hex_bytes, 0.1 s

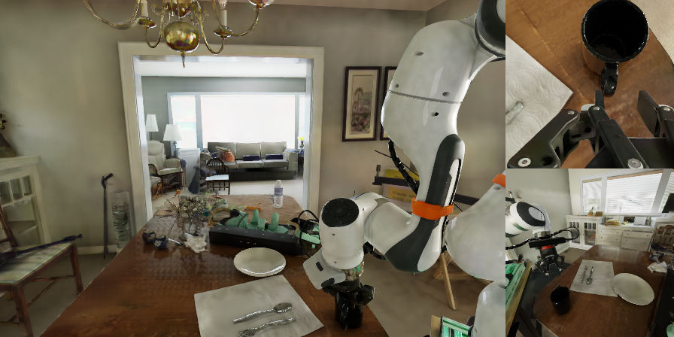R 249 475 587, 23 89 40, 86 0 -51, 39. Camera 605, 0 18 98, 100 0 0

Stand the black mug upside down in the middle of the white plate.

8057FD89F7E47F782C8DF
